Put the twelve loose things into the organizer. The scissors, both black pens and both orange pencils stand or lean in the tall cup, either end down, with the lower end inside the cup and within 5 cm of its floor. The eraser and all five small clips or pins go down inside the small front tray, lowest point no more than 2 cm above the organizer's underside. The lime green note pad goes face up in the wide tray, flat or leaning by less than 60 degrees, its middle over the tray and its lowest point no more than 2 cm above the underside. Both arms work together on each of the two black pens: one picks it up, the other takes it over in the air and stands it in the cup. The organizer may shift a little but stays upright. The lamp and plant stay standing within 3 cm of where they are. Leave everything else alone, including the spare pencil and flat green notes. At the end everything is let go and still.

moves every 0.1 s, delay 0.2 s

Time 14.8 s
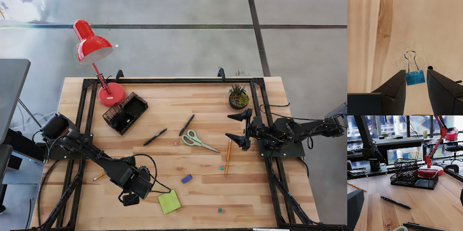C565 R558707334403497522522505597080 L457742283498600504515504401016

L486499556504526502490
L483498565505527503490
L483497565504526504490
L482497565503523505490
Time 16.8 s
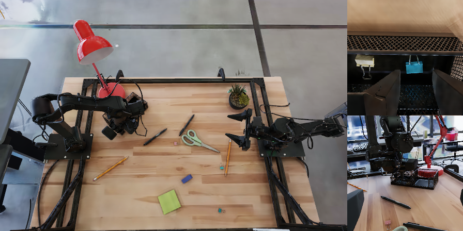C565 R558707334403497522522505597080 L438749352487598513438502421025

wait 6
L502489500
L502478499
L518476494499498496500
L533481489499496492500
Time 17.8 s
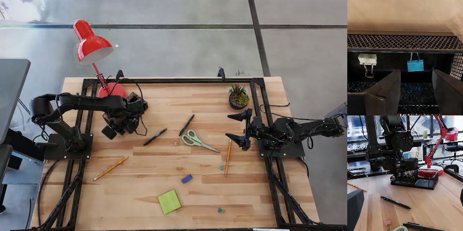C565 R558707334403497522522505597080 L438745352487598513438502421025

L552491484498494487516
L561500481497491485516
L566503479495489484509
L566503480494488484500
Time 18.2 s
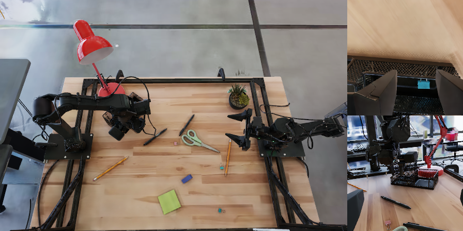C565 R558707334403497522522505597080 L456741346501599510446509417039

L565503479492488485500
L565503479491488486500
L563502480490488487500
L561501481490488488500
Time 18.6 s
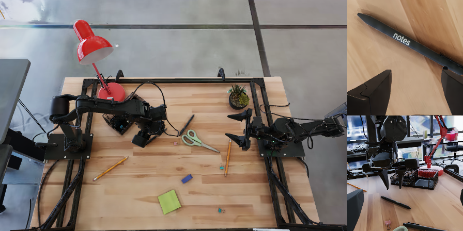C565 R558707334403497522522505597080 L482743338520598502463510408040

L543501485492491492500
L528501491494494495500
L512501496497497498500
L505501499
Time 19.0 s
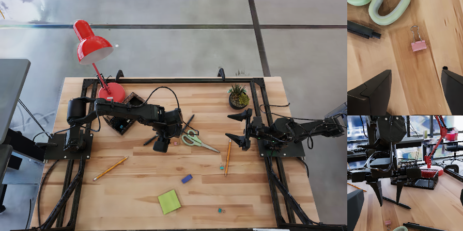C565 R558707334403497522522505597080 L500744333532595495476503403040

hold
hold
hold
hold
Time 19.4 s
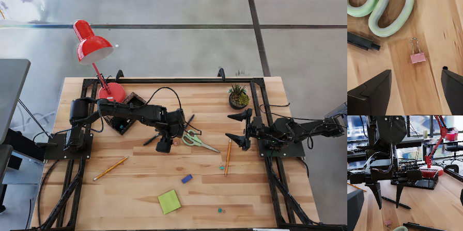C565 R558707334403497522522505597080 L501744333533594495477503403040

L501501499500499500500
L502503499500497500500
L502505499500495500500
L502502499500496500500
L502504499500496501500
L502504499500496500500
L502505499500496500500
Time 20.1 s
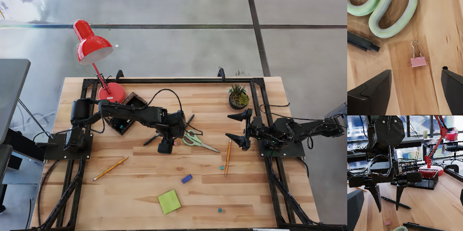C565 R558707334403497522522505597080 L502746332533594497482503402040

L502503500500496500500
L502503499500496500500
L503504500500496500500
L503503499500496500500
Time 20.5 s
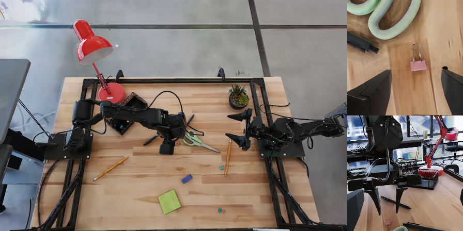C565 R558707334403497522522505597080 L503747332533594498487503401040

L502503499500496500500
L502503499500496500500
L502504499500496500500
L503504499500495500500
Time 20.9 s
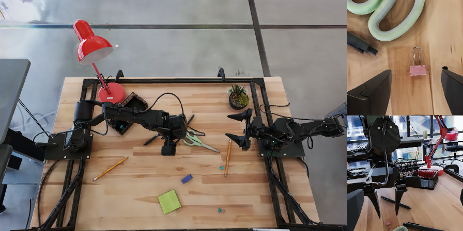C565 R558707334403497522522505597080 L504748331533594500493503400040

L502504500500496500500
L502504499
L501504500
L499504500
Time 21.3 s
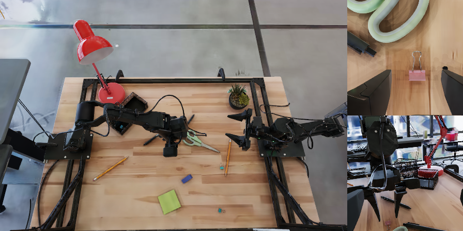C565 R558707334403497522522505597080 L505750331533594502498503400040

L498505500
L500505500
L500503501
L499505500
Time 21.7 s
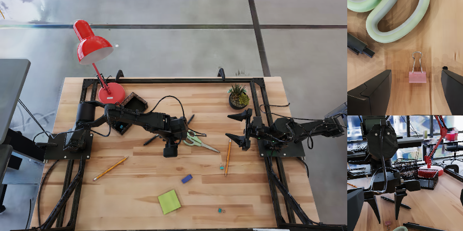C565 R558707334403497522522505597080 L505751331533594502498503400040

L500505500
L499504499
L500504500
L499505500
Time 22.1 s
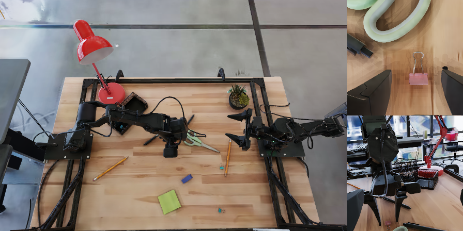C565 R558707334403497522522505597080 L505753331533594502498503400040

L499504500
L500500500
L500500500
hold
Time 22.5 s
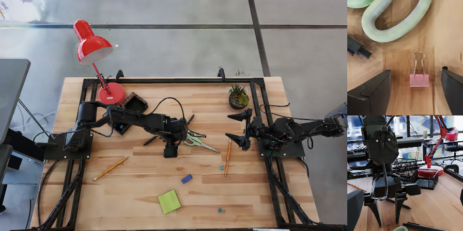C565 R558707334403497522522505597080 L505754331534594502498503400040

hold
hold
L500499501
L500499500500500499460
L499500500500500500460
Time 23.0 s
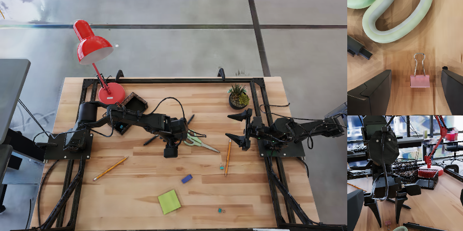C565 R558707334403497522522505597080 L505754331533594502498503400040

L499501500500500500474
L500500500500500500487
L499500500500500500487
L500500500500500500487
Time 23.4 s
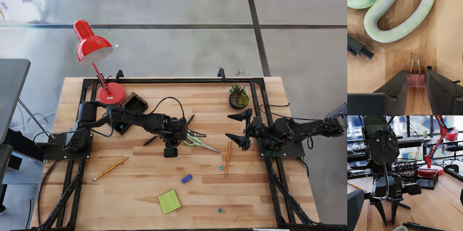C565 R558707334403497522522505597080 L505754331534594502498503400014

L499493500
L498485499
L497473499
L496466500
L497477500
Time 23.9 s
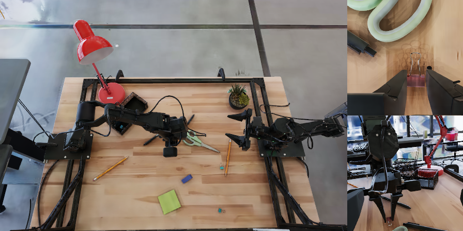C565 R558707334403497522522505597080 L505750331534594502498503400014

L499493500
hold
hold
hold
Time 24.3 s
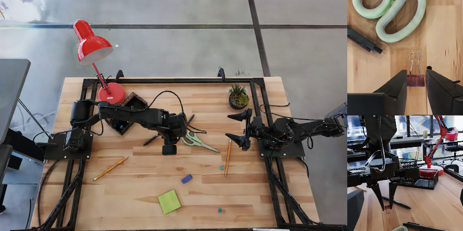C565 R558707334403497522522505597080 L504743331534594502498503400014

hold
hold
hold
L499501497
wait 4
L491499505502503502490
L480498508504506504490
L460498516508512509490
L445498521510517512490
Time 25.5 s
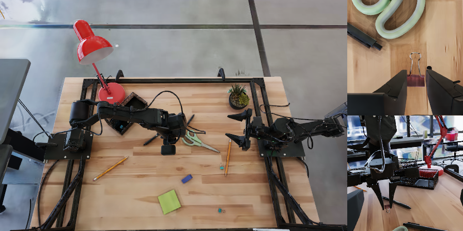C565 R558707334403497522522505597080 L502743332532595502496504400014

L438497525510519515490
L437497525509519515490
L437496524507518515490
L437495524506517516490
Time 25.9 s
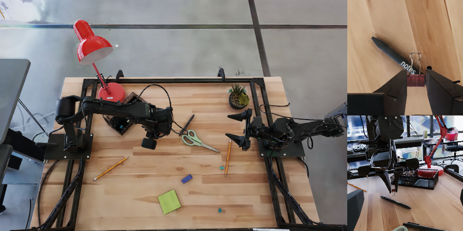C565 R558707334403497522522505597080 L480741340517598508471513405014

L438495524504516517490
L438495524502515517490
L446500521500512514490
L454505518499509512490
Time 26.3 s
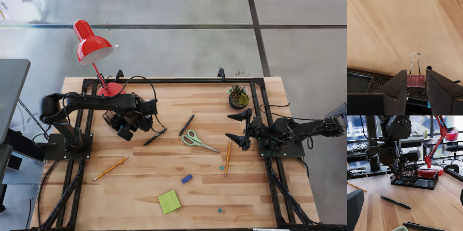C565 R558707334403497522522505597080 L452738350495599513445508417014

L475513510499504507490
L491519504
L499519500
L499515501
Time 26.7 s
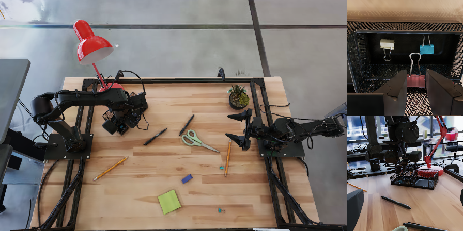C565 R558707334403497522522505597080 L441742355486598513438501421014

L499510500
L499508499
L500504500500500500514
L500502499500501501509
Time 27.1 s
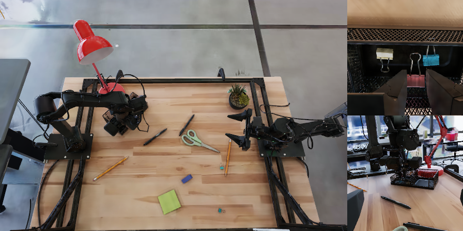C565 R558707334403497522522505597080 L440747355486598513439501421014

L500500500500500500507
hold
hold
hold
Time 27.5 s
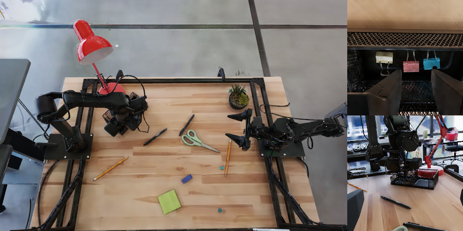C565 R558707334403497522522505597080 L440748355486598513439502421023

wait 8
L501490500
L502479499
L515475493501501497500
L526476487502502494500
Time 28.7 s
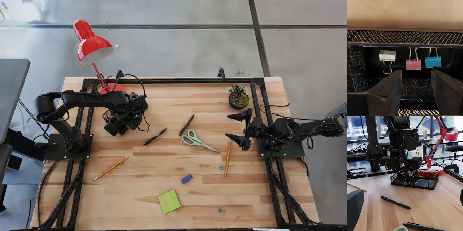C565 R558707334403497522522505597080 L441745355487598513439502421023

L546488480502501488500
L557499473501500484500
L564504470500498482527
L564504471499497482527
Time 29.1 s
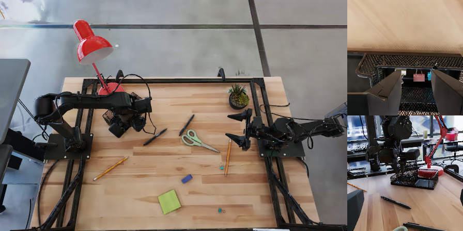C565 R558707334403497522522505597080 L456739348501599515438512422023

L563504471497495483517
L563504470495495483500
L564503470493493483500
L563503471492492484500
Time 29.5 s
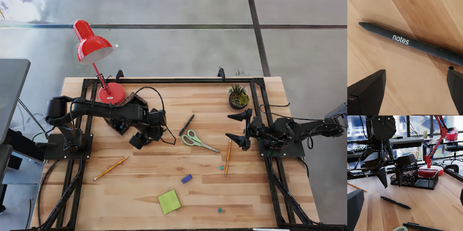C565 R558707334403497522522505597080 L478741338520597514446523419049

L562504470492492484500
L563503469491492484500
L563503469489492485500
L563503471488491486500
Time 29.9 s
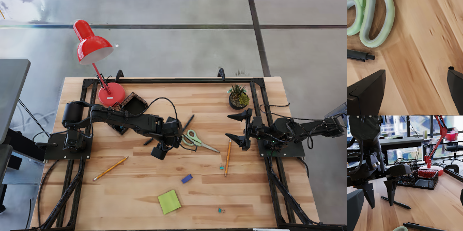C565 R558707334403497522522505597080 L503743327541591508461525412050

L562501470487492486500
L562502470487492486500
L560502471486493487500
L558501473486493487500
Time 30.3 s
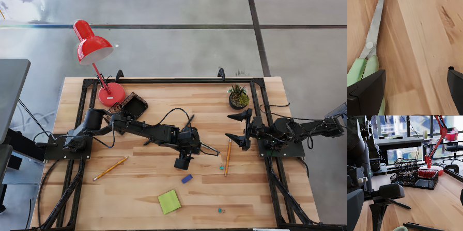C565 R558707334403497522522505597080 L529745315558582500476517404050

L542501479489495491500
L528500487494497494500
L512500493497499498500
L504501499
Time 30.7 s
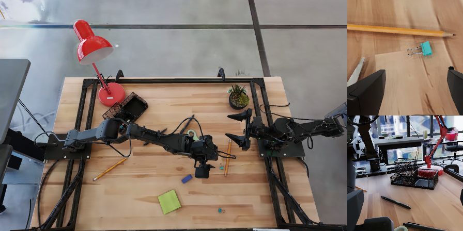C565 R558707334403497522522505597080 L549746306570571493486503401050

hold
hold
hold
hold
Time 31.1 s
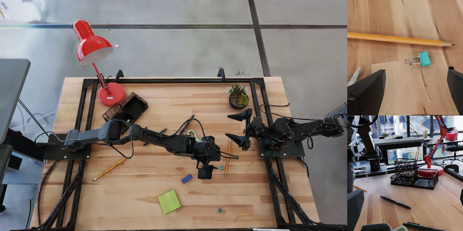C565 R558707334403497522522505597080 L550746305571570492487502401050

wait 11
L501501499
L503502499501501500500
L505502498500502500500
L503501498
L503501498500502500500
L504502498
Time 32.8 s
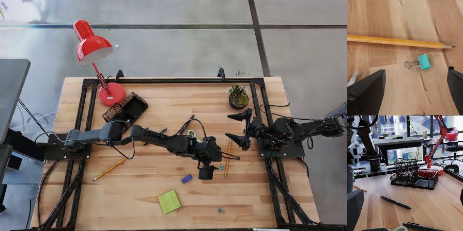C565 R558707334403497522522505597080 L552747305571570491485502401050

L504502497500502500500
L503502498
L504501499500502500500
L504501499
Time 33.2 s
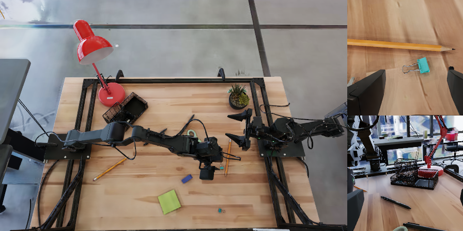C565 R558707334403497522522505597080 L553748304570570490483502401050

L504501498500502500500
L503502499
L503501498500502500500
L503502499
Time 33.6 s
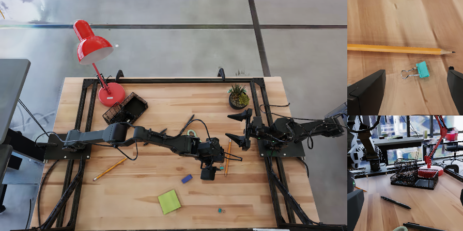C565 R558707334403497522522505597080 L555748304570570488481502402050

L504502499500502499500
L504501499
L502504500
L500505500
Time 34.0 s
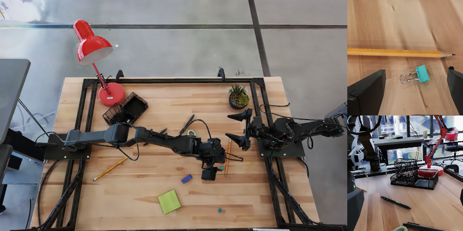C565 R558707334403497522522505597080 L556749304570570487479502402050

L499504500
L499504499
L500505500
L500505499
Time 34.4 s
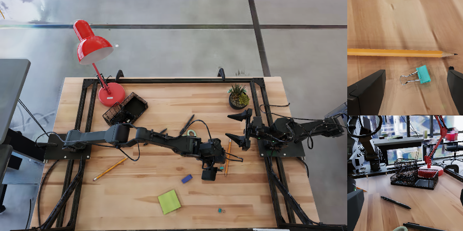C565 R558707334403497522522505597080 L556750303570570487479502402050

L500505499
L500504499
L500505499
L499505498
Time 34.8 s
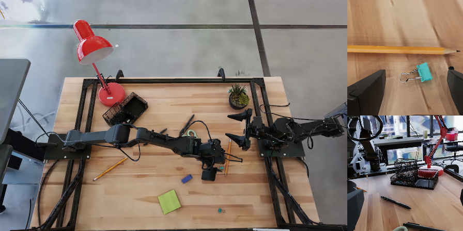C565 R558707334403497522522505597080 L556752303570570487479502402050

L499505500
L500504499
L500503499
L500505500
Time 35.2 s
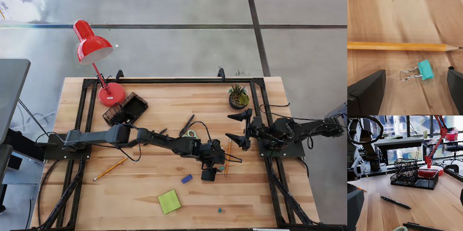C565 R558707334403497522522505597080 L556754303570570487479502402050

L499506500
L500504499
L500506500
L500505501
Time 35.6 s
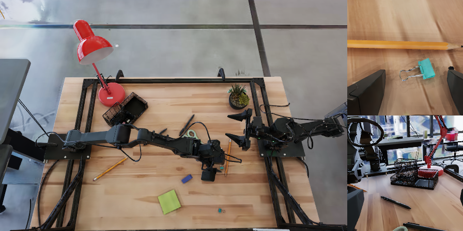C565 R558707334403497522522505597080 L557755303571569487479502402050

L499506500
L500500500500500500500
L500500500
L499503499
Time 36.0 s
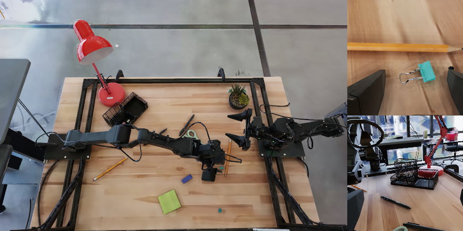C565 R558707334403497522522505597080 L557755303572568486479503402050

L499503499
L499503500
L499502500
L499503500500500501460
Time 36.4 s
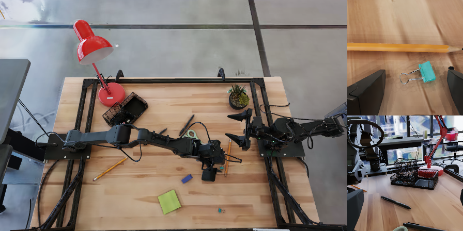C565 R558707334403497522522505597080 L557755303572568486479503402050

L499502501500500501460
L499501499500500500463
L499502499500500500472
L499502500500500501472
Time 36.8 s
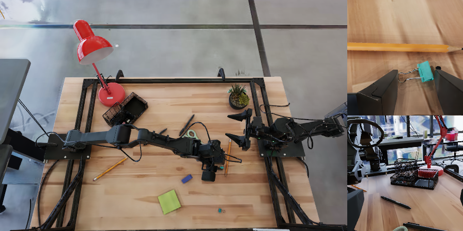C565 R558707334403497522522505597080 L557755303572568486479502402029

L499502500500500501472
L497495501
L495488500
L493476502
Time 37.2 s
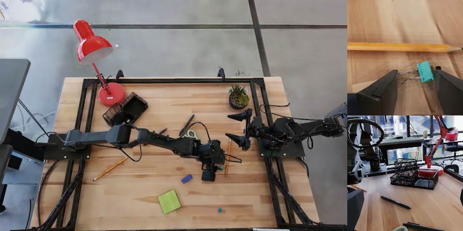C565 R558707334403497522522505597080 L557755303571569486479502402029

L492465502
L495475501
L498492500
hold
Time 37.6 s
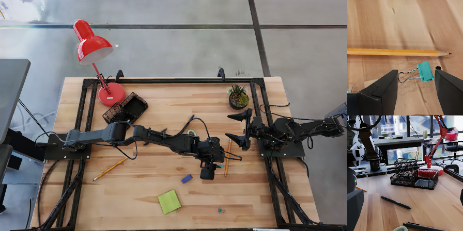C565 R558707334403497522522505597080 L554746304571569487479502402029

hold
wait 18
L490500504503501502490
L481500509505502503490
L462501520509503507490
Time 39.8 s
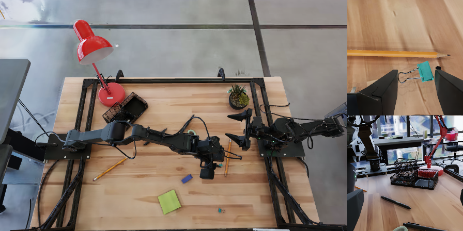C565 R558707334403497522522505597080 L553745304570570487479503402029

L447501528513504511490
L440501530514506513490
L439500530513506513490
L439501530512506513490
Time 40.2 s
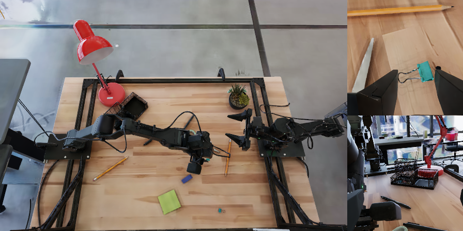C565 R558707334403497522522505597080 L537744312562578493473513405029

L439499531512506513490
L439499531512507514490
L439498530511507515490
L438498530510506515490
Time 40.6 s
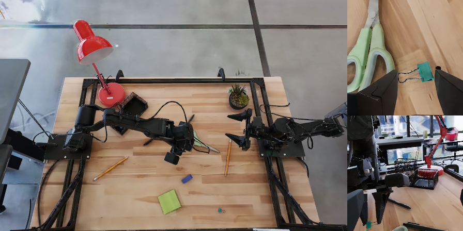C565 R558707334403497522522505597080 L513743323546589501461522411029

L438498530509506515490
L438499530507506516490
L438498530506506516490
L438497530505505517490
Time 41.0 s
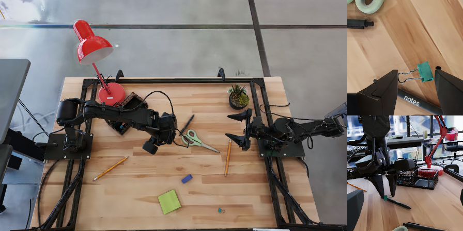C565 R558707334403497522522505597080 L485741336525596510447522418029

L439497530504504517490
L438497530502502517490
L438497529501501517490
L446501525500499514490
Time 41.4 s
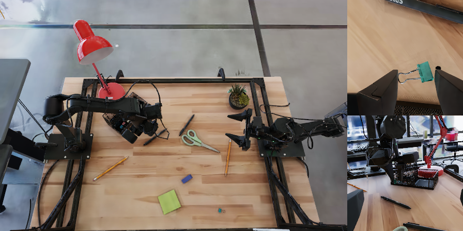C565 R558707334403497522522505597080 L464739346505599514439514422029

L454504521499498512490
L474513512499499507490
L489520505
L498520501
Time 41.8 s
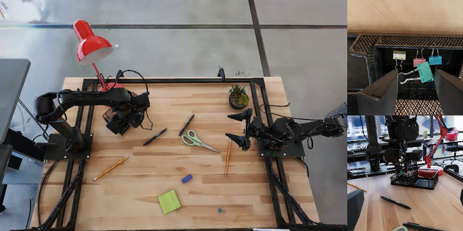C565 R558707334403497522522505597080 L444740356487598513439503421029

L499516501
L500510500
L500508500
L500504500500500500514
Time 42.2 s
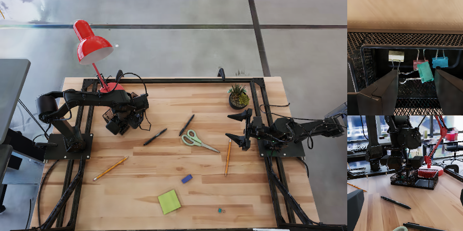C565 R558707334403497522522505597080 L442746357487598513438502421029

L499501500500500500509
L499500500499500501507
hold
hold
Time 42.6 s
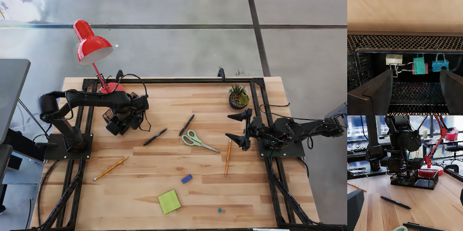C565 R558707334403497522522505597080 L442748357487598513438502421037

hold
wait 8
L501491499
L502481499
L510476491501501497500
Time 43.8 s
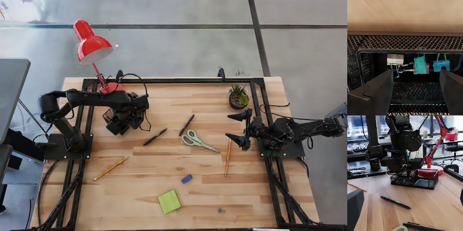C565 R558707334403497522522505597080 L443747357486598513438502421037

L518475484502503494500
L532486469502505489500
L543498460502507486500
L547505453500506484500
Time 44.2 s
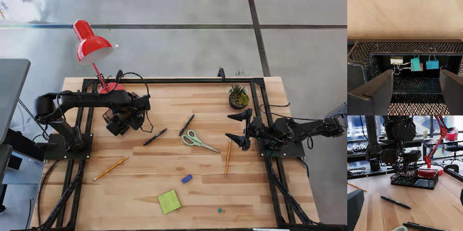C565 R558707334403497522522505597080 L448739352491599515436506424037

L547504455499503484500
L548504454497501484500
L547504453495500485500
L547504454494499485500
